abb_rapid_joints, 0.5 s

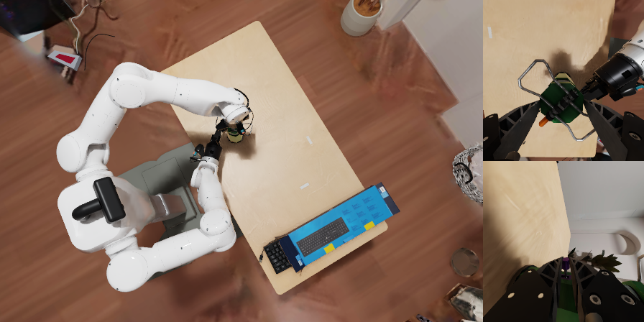R joints -6 -85 -51 -90 26 25 -44, 449 170 97, 61 75 -25, 17 19 97, 12. L joints -31 -72 52 -75 -63 33 -58, 498 138 207, 1 0 -100, -100 -9 -1, 70. Camera 388 -162 1407, 6 12 -99, 90 -43 0
T_ROB_R: MoveAbsJ [-6.1,-84.9,-50.7,-90.3,25.7,25.1,-44.4], vmax, fine, tool0;
T_ROB_R: g_MoveTo 12.3;
T_ROB_L: MoveAbsJ [-31.0,-71.9,52.5,-74.8,-62.6,32.5,-58.0], vmax, fine, tool0;
T_ROB_L: g_MoveTo 69.9;

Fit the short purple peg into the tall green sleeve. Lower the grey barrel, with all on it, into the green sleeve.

T_ROB_R: MoveAbsJ [-5.9,-84.7,-50.8,-89.8,25.6,24.6,-44.3], vmax, fine, tool0;
T_ROB_R: g_MoveTo 0.0;
T_ROB_L: g_MoveTo 55.5;
